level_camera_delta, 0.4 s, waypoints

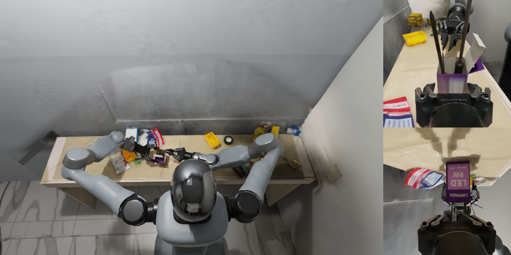R -135 1200 604, -94 14 31, -31 0 -95, 11. L -181 1270 599, 84 53 -10, -12 0 -99, 77. Camera 1324, 2 84 55, 100 -2 0

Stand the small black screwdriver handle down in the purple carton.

R577468474500500500557 L492495501500500500505
